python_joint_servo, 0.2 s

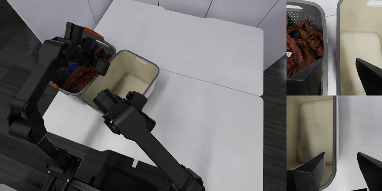R joints 60 117 128 -84 23 76, 274 41 262, 47 4 -88, -29 -94 -19, 45. L joints -1 107 110 -63 10 12, 456 264 264, 50 -18 -85, -28 -96 4, 44. Camera 96 -51 843, 40 11 -91, 27 -96 0
right.servo_j([1.048, 2.043, 2.232, -1.466, 0.400, 1.334])
right.gripper.move(0.045)
left.servo_j([-0.018, 1.861, 1.916, -1.093, 0.177, 0.206])
left.gripper.move(0.044)

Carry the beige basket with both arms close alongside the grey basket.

finish()
